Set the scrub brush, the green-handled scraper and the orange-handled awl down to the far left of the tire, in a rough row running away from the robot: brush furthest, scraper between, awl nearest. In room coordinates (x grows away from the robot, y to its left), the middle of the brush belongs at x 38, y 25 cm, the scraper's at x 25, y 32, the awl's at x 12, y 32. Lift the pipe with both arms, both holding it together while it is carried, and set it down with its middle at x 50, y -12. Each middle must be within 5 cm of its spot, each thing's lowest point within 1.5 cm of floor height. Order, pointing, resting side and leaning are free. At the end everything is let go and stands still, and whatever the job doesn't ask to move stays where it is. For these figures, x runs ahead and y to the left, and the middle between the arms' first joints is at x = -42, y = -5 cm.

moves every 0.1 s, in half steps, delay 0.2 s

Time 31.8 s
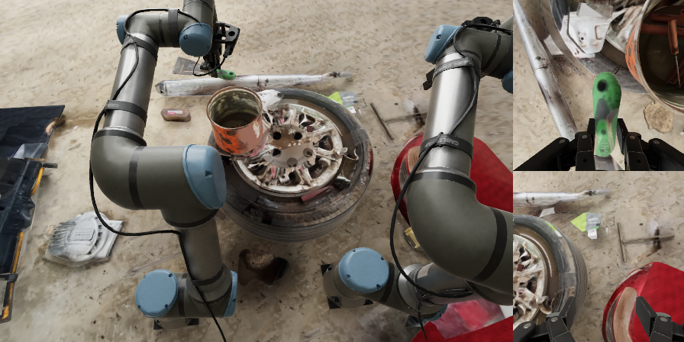C559 R623661416483593533598513513076 L456676453502599515473515405030

L371554484498492500490
L376562479496494499490
L378568477496494499490
L382576476494494497490
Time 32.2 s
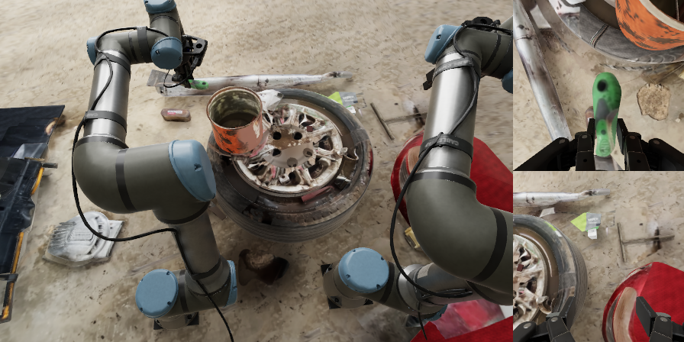C559 R623661416483593533598513513076 L432687451502599514478514403030

L386580476496492499490
L398592480496494499490
L405604484496494499490
L421618488
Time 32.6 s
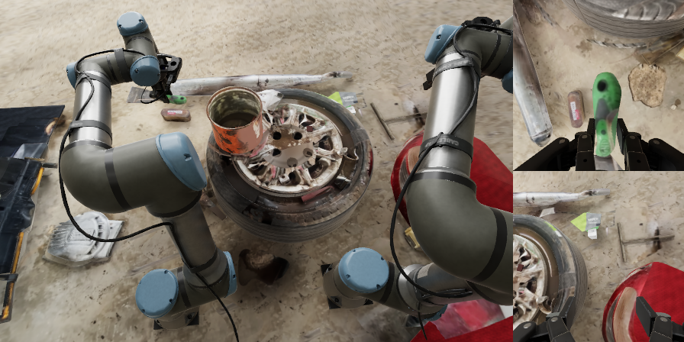C559 R623661416483593533598513513076 L410701446503599511482511402030

L430624492496496499490
L452634498
L461636501498496500490
L481640505
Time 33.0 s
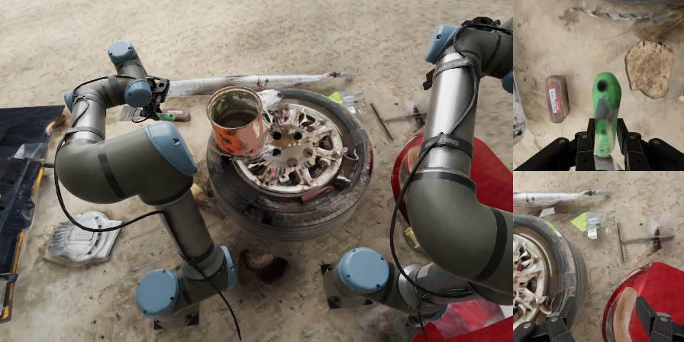C559 R623661416483593533598513513076 L396723445503600509485509402030

L491638507
L501618508
L503596507
L503564505
